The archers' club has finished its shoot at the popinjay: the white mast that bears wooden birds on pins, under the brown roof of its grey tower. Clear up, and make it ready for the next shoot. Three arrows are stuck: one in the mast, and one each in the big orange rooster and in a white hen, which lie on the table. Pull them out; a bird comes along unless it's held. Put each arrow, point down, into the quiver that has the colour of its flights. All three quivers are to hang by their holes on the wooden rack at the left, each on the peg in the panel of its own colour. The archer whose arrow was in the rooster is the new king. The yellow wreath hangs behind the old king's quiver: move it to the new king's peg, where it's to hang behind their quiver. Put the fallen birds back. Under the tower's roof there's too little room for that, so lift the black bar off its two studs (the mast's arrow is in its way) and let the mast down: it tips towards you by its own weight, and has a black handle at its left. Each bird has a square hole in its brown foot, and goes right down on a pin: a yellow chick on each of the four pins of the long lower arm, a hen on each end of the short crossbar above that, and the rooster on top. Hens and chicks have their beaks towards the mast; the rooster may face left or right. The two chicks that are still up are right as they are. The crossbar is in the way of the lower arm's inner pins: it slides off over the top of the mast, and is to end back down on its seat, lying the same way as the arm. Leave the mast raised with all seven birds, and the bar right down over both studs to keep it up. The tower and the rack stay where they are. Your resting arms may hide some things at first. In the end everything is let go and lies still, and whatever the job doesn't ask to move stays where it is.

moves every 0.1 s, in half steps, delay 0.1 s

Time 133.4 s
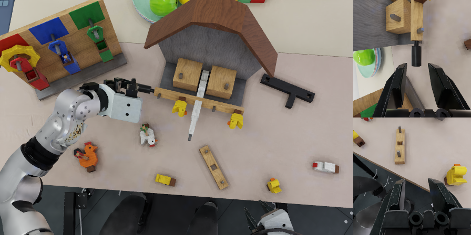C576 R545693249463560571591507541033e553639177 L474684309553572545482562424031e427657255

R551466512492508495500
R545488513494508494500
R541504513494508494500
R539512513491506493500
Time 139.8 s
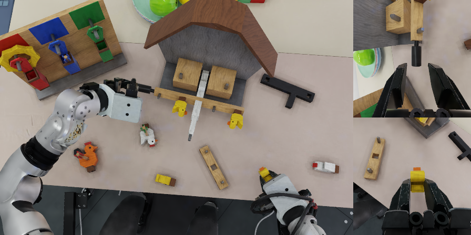C576 R547688267467562571581480554018e562637191 L474684309553572545482562424031e427657255

R450490526526468476490
R448490526528468476490
R448490526528468476490
R450492524526468476490
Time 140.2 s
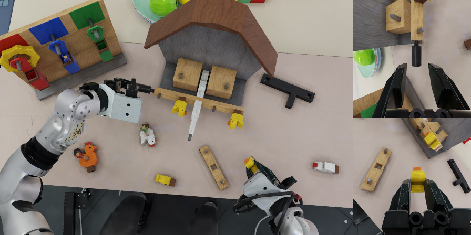C576 R539686272462555575566459563018e564638196 L474684309553572545482562424031e427657255

R450492524526468476490
R450492524526468476490
R451494522526470476490
R453496520524470476490
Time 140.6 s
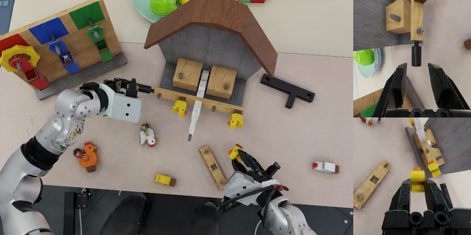C576 R530682278455548576546440565018e566638204 L474684309553572545482562424031e427657255

R455498519524472476490
R457500519522472476490
R463506521520474476490
R464510523516474475490
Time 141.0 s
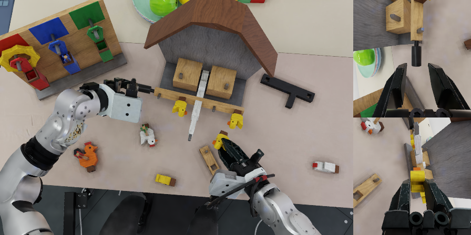C576 R521679283447540575527425560018e566642210 L474684309553572545482562424031e427657255

R478512530510482479490
R490512531505490486490
R500512528501496492490
R500506524502496494490
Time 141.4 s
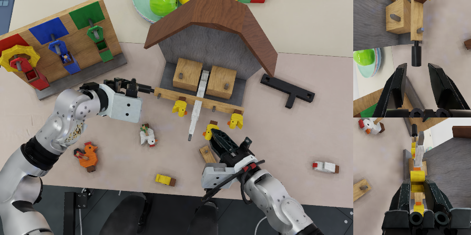C576 R518680289444540573517420557017e566649214 L474684309553572545482562424031e427657255

R497502514502496494490
R499502512
R499502512
R501502516
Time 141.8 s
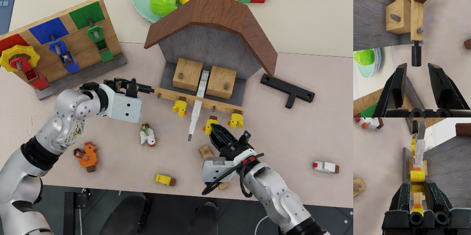C576 R518681291444541572515420558017e565652216 L474684309553572545482562424031e427657255

R501502516
R501502516
R499500512
R498498506
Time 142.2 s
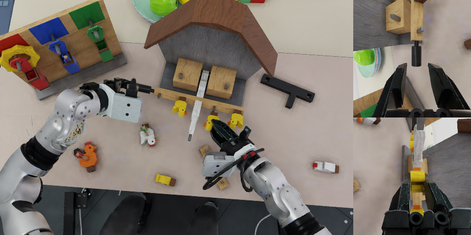C576 R519682294444541572515420558018e565653217 L474684309553572545482562424031e427657255

R498496502
R496492502
R496492502
R496494502
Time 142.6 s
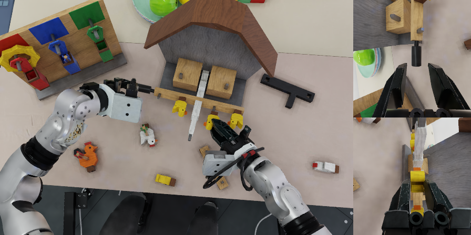C576 R519682294444541572515420558018e565654218 L474684309553572545482562424031e427657255

R498494500
R498496500
hold
hold
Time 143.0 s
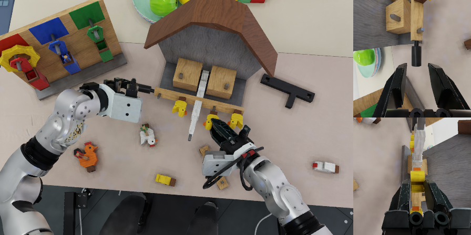C576 R518682294444541572514419557018e565653218 L474684309553572545482562424031e427657255

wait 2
R500500502
R502502504500502502490
R502504506
R505506508
R503506508
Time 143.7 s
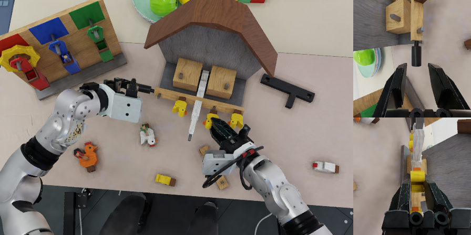C576 R519682295444541572515419557018e565654218 L474684309553572545482562424031e427657255

R503506508
R502506506
R502508506
R503506508
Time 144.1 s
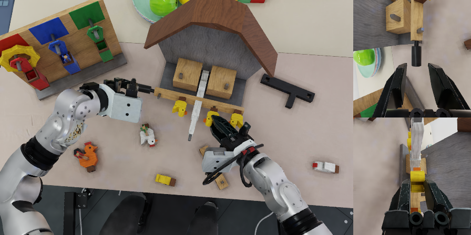C576 R519682296445540573515419556018e564655219 L474684309553572545482562424031e427657255

R503506508
R502504504
hold
hold
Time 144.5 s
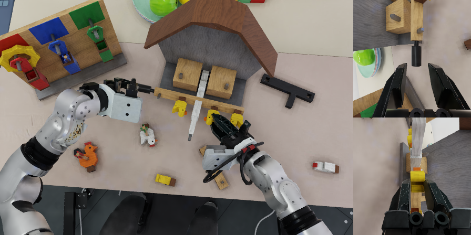C576 R519683297445541573515419557018e564656220 L474684309553572545482562424031e427657255

hold
R500504504 L512486495508502503506
R501506508 L523472490517502509506
R501506510 L539454483529504514500
R503506508 L549444480536504519500
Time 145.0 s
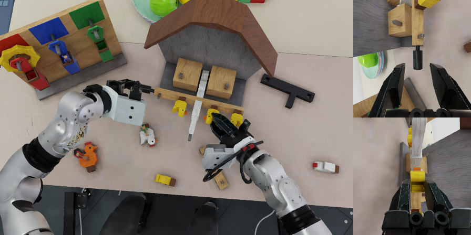C576 R519684298444541573515419557018e564656221 L478680307551570550478567429036e428656256

R502504504 L539460483527504514500
R500502502500500500514 L537460483527502516500
R500500500500498500512 L539456481529502518500
R498500500500498500509 L537458483527502514500
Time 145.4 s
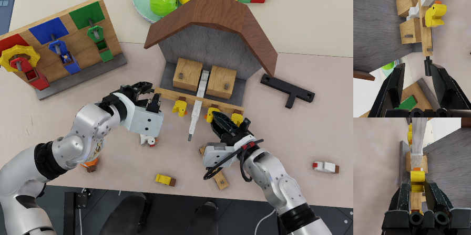C576 R519684298444541573515419557028e564657221 L486671305547564560469576443036e431653259

R509494487 L535462483529502514500
R518490477 L539458483531502518500
R514486479 L535462485527504514500
R511478483 L531468486527504516500
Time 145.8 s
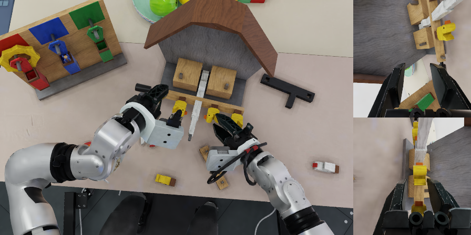C576 R522684295445543572513419558029e565654219 L493662301544557570461582458036e437648263

R510480479 L531466484531508516500
R514482479 L540460477540514519500
R507482485 L534468477540516519500
R504486496 L528480478538520519500
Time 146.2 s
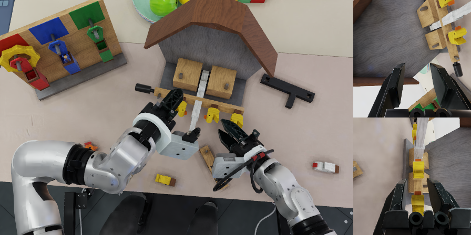C576 R524682292444542572513419557029e566651216 L499656298544547576450584477036e442643265

R502492498 L524484478537524517500
R500494500 L522490478537528517500
R502496500 L522488478537530517500e492484499
L522488478537530517500e492482499
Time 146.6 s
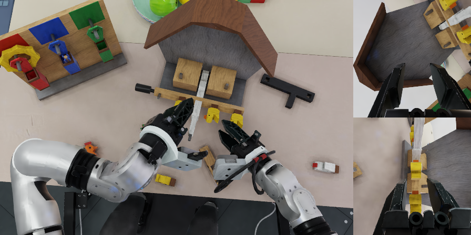C576 R524681292444541572513419557029e566650215 L502653295552536578440580503036e442640265

R504498502 L522490476536530519500
L522494476535530517500
L522492476535530517500
L522492476535530517500
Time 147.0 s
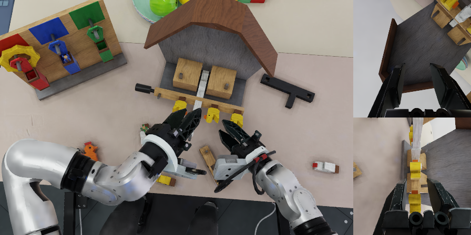C576 R524681292444541572514419557029e566650215 L506651292562527574435571529036e441638265

L522492476536530519500
L518498475534532520500
L514502475532534520500
L508510473526536522500
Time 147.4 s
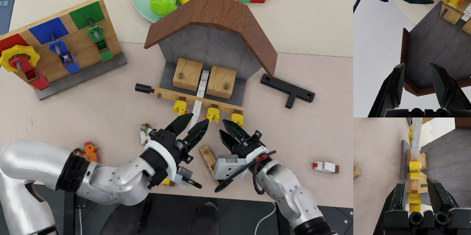C576 R524681292444541572514419557029e566650215 L510650288572521566436556552036e438635264

L506514471524538524500
L500522470518538527500
L496530470514538527500
L492534471510538529500
